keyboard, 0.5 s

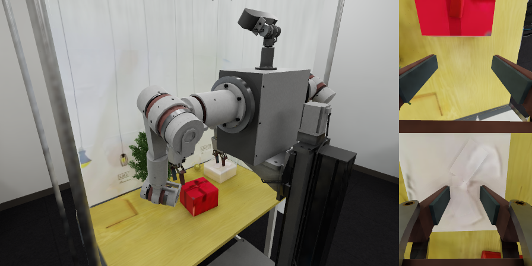R 139 674 1265, 13 98 13, 67 1 -75, 45. L -102 597 919, 15 98 -16, 53 -21 -82, 77. Camera 771, 0 34 94, 100 0 0

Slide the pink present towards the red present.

R> r2 s1 x1
